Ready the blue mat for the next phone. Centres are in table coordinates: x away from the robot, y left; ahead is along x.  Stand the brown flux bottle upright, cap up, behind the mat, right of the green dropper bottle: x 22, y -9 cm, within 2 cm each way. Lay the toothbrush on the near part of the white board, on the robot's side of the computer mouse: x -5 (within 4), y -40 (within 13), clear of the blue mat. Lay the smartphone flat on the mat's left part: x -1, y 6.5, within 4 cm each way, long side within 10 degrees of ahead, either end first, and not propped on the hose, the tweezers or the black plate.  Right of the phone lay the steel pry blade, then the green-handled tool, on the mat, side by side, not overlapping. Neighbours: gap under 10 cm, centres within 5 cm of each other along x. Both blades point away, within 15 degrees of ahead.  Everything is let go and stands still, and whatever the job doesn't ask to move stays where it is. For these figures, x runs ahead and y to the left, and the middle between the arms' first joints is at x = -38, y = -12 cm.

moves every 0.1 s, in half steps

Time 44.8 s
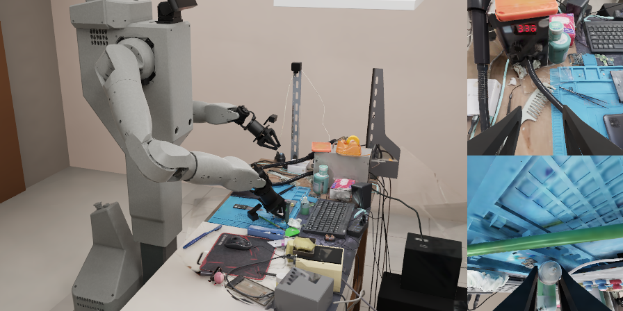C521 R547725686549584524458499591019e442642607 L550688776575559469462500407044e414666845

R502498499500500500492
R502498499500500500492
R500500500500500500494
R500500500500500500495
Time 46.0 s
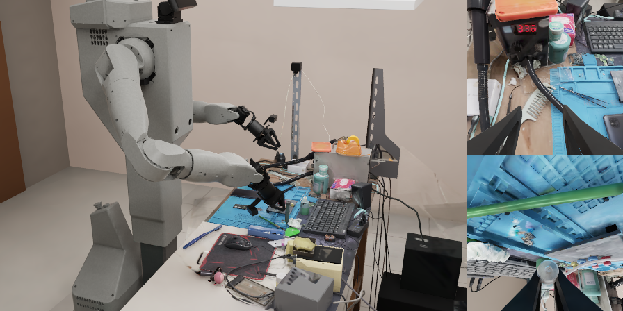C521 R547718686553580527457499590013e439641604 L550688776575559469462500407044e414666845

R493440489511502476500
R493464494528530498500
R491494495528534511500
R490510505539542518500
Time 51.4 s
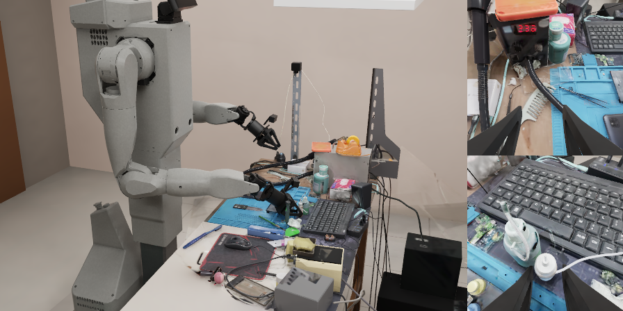C521 R564723689580559511513501401032e412687688 L550688776575559469462500407044e415666845

hold
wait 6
R488490498 L492506472501506502500
R474482496 L484512443505510506500
R466478494 L480512427505514506500
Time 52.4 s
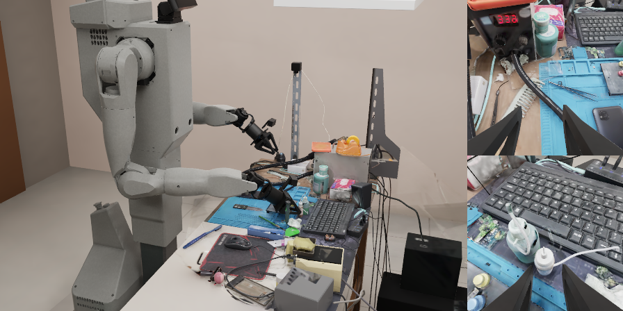C521 R561721688581558511513501401032e410687688 L546691768571562466457499410044e416667845

R476490497 L497496455502508499500e535500515
R476490497 L496500459504508499500e540496518
R471482498e474502484 L491506447508512502500
R468476495e468500482 L486508429505514506500
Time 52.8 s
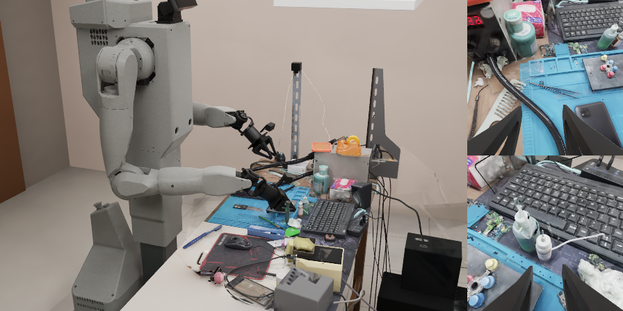C521 R556718687581558512513502401032e404688686 L543692757567564463450501413044e423667847

R477488493 L495502453501508502500
R469488484 L496502457502506501495e543502504
R461478471499502502500 L491510447506510502495e555502506
R451476462499504502500 L484514428505516506500
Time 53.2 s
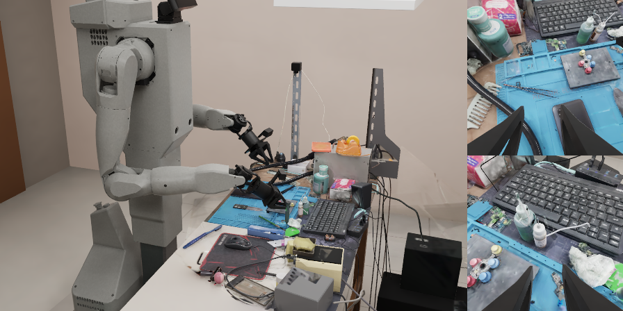C521 R550714684580559511512501401032e398688684 L539695745562567459444501417039e431669846

R465488471 L502500459504508501500
R464488475499504502500 L501500456502506501500e546508493
R456482466 L489510445505510504500e554506493
R449476455500504500500 L484514428505514506500
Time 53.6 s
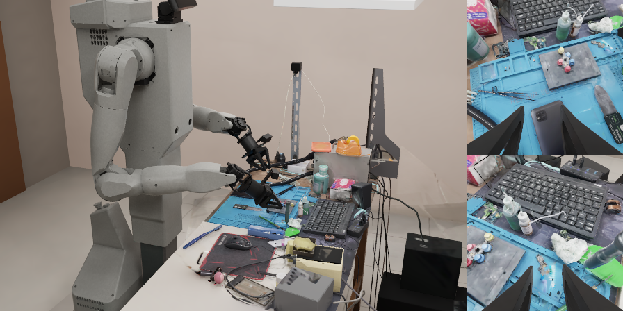C521 R542710676580559508509501400032e391687682 L536697734556570457438502422039e439671843

R461488463 L502498457504508501500
R462488468499504502500 L499500454502506501500e550506488
R455482468499504502500 L489508440503510503500e560504487
R449476460500504500500 L486512429505516506500
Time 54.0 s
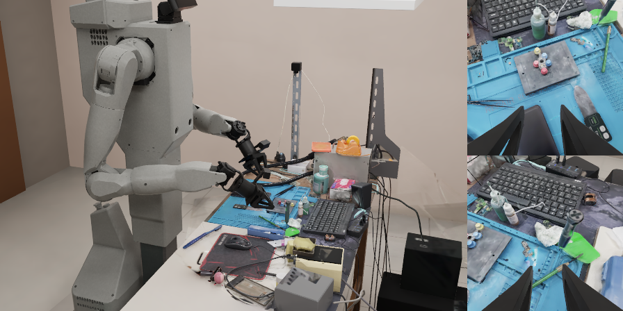C521 R534706668580559505506501400032e384686679 L532700723550573454432501427039e448673839

R462488468 L508498459502508499500
R461488470499504502500 L502498452502506501495e551506478
R456482466 L487510440505510504495e558504474
R449476460500504500500 L484512426505514506500
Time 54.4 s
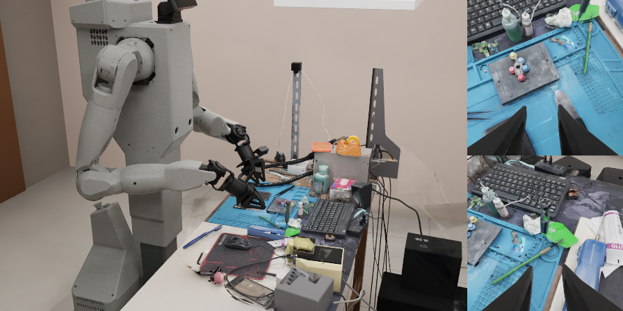C521 R528703662580560504504501400032e378685677 L528702713545576453427501431034e455674835

R462488468 L507498454502506501500
R463490470499504502500 L500498450502506501500e550502471
R457482468501504502500 L487510440503512503500e564498469
R449474455 L484514426505516506500
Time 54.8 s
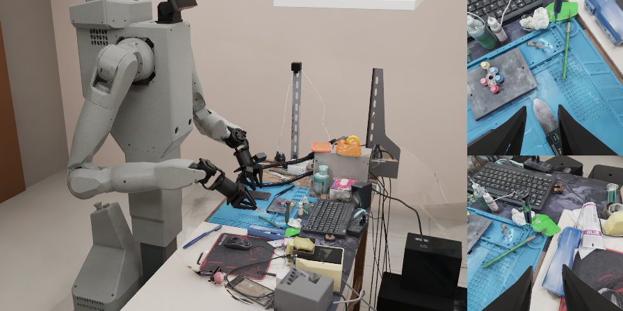C521 R518699652580560500500501400032e370682675 L525704701539579452422500438034e465676828

R464486468499502502500 L512498453502506499500
R464490475499502502500 L507496454500506500500e555494470
R466484475502504501500 L492508452501508502500e556490473
R462484472 L495512455503510503500
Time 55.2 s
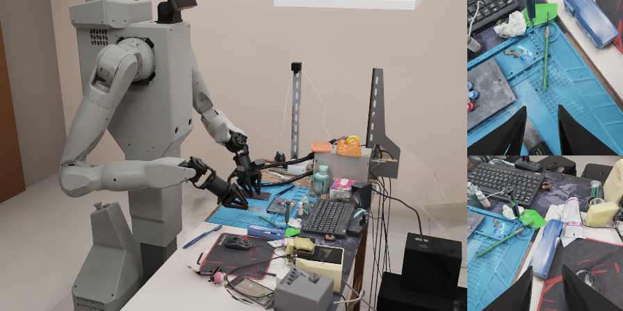C521 R511696645579561498497501400032e364680673 L522706691534580451418499443034e474675822

R470490476499502502500 L515500465502504499500
R475492484 L509498469502504501500
R484494491e484490485 L497500474e551482490
R493498496 L499506483e558474501
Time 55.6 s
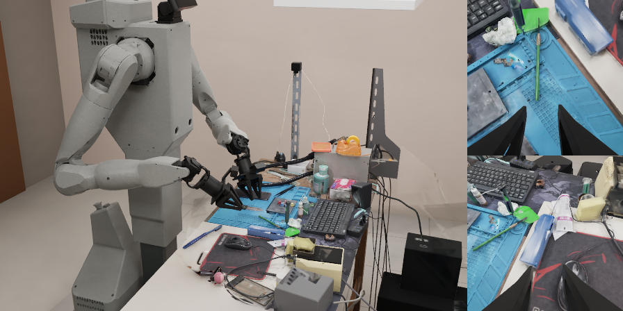C521 R507694642579561498497501400032e361678671 L521708685530581450416498445034e480674817

L519504493
L535506500502496494500
L516510494e537480501
L505512491e543476502
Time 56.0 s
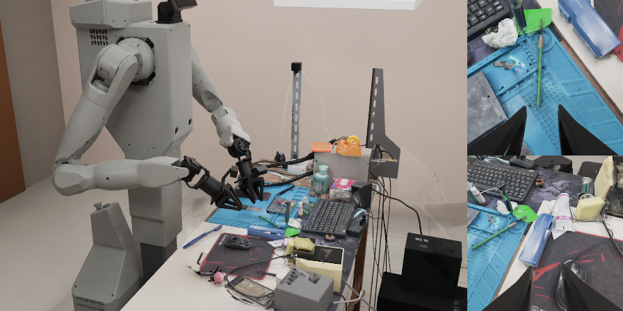C521 R507694642579562498497501400032e360678670 L522710684531582451417499445034e487671817

Re496496486 L512508493
Re494494484 L530498498500498494500
L513500500
Le516490503
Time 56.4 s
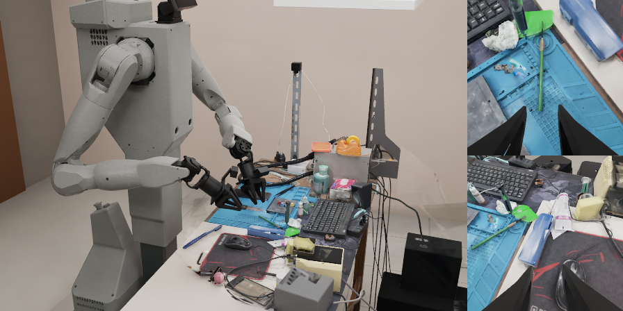C521 R507694641579562498496501400032e360678669 L525711684533581451417500445034e491669817

Le516490503
L506496500
L511494499
hold
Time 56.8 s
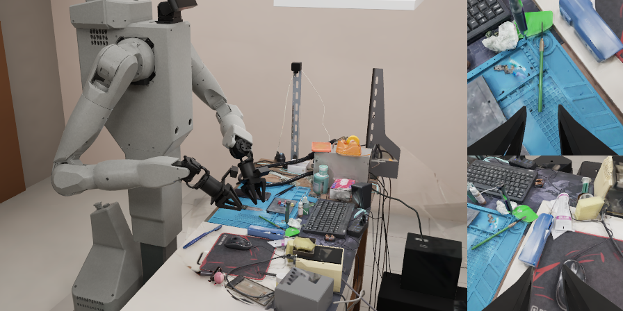C521 R507694642579562498497501400032e360678669 L525710684533581451417500445034e492668817

L494502498
hold
hold
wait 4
L507524496
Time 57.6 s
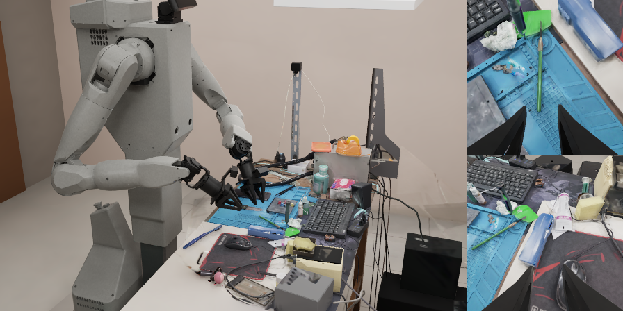C521 R507694642579562498497501400032e360678668 L525711683533581451417500445034e492668817

L515542492
L514536494
L512524489e524488490
L507520483e528486490
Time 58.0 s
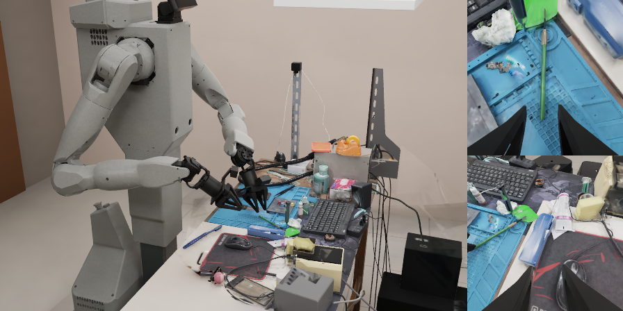C521 R507694642579562498497501400032e360678668 L527719683533581452417501445034e494667816

L514518488
L521512494
L507512492
L500510487e517492491
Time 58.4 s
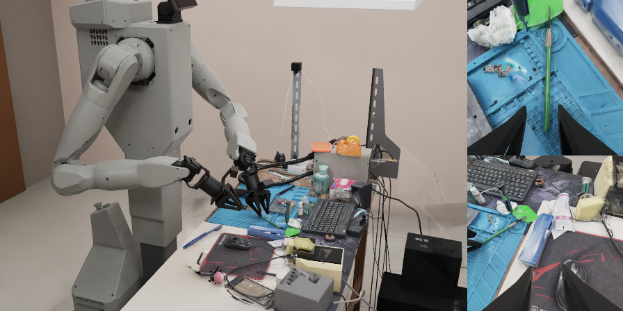C521 R507694642579562498497501400032e360678668 L529722682533581452417501444034e497666815

L500512487e521488492
L509502492
L512500493
L507506492
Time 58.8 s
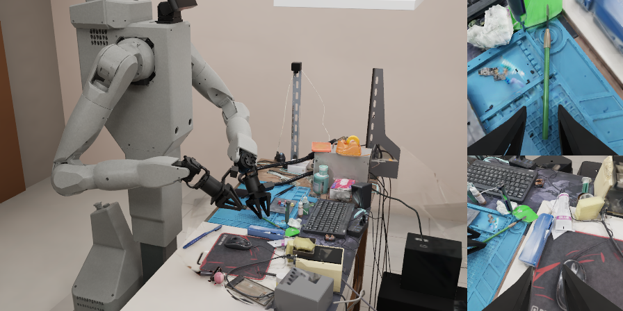C521 R507694642579562498497501400032e360678668 L530724681533581452417501444034e499665814

L500508492
L497502495
L497498495498500499466e511494499
L497500495498500499466
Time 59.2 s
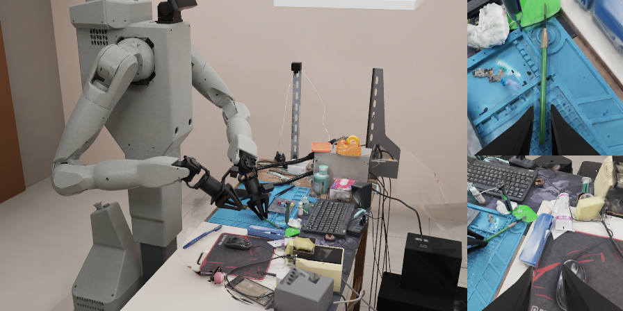C521 R507694642579562498497501400032e360678668 L529725680533581451417500445012e500665813

L501498498500502500482
L504496499500500500495
L500500500500500500495
L496502499500500500495
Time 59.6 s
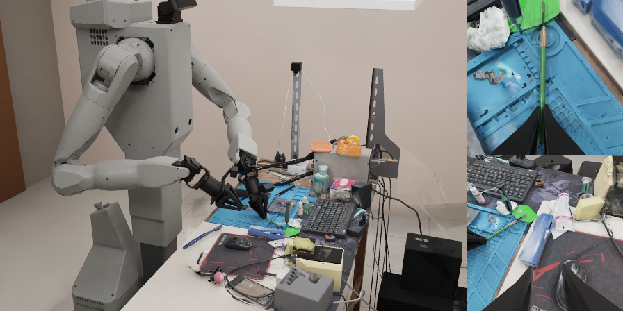C521 R507694642579562498497501400032e360678668 L530724679533581451417500444006e500664813

hold
hold
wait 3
L495484509
L488468519
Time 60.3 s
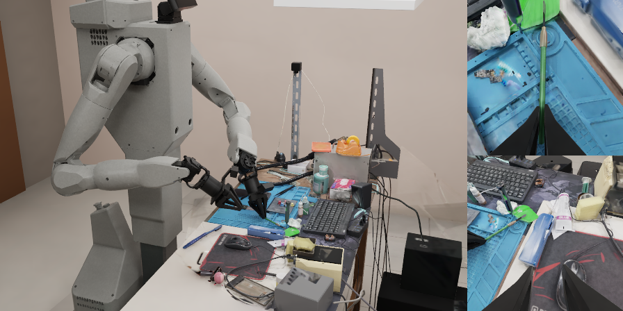C521 R507694642579562498497501400032e360678668 L529723680533581451417501444006e500664814

L477462527
L478468531498496501495
L464488535494484507495
L454502536490472512495
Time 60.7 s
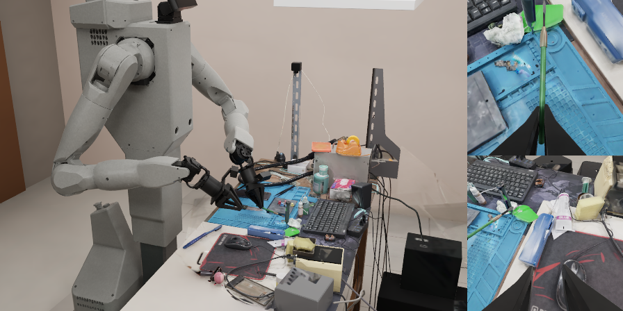C521 R507694642579562498497501400032e360678668 L527715685537579451422498437006e497664820

L442514535490468514495
L436518533490470514495
L438514532488468513495
L444512533488468513495e407536524
